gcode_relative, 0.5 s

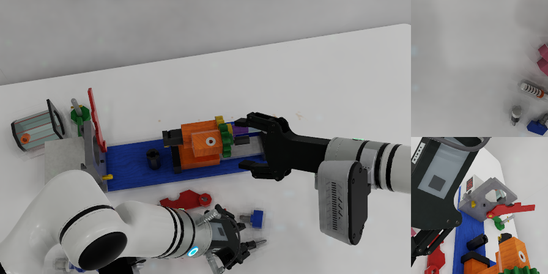R 403 -53 163, 50 70 -51, 70 1 71, 61. L 283 -26 94, 12 -53 -84, 98 21 0, 24. Camera 110 55 785, 45 -7 -89, -15 -99 0

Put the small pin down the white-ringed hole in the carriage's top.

T1 G91 G1 X0.0 Y0.0 Z0.0 A0.0 B0.0 C0.0 S62.0
T2 G91 G1 X0.8 Y2.4 Z-28.3 A-0.4 B0.1 C-0.6 S25.0
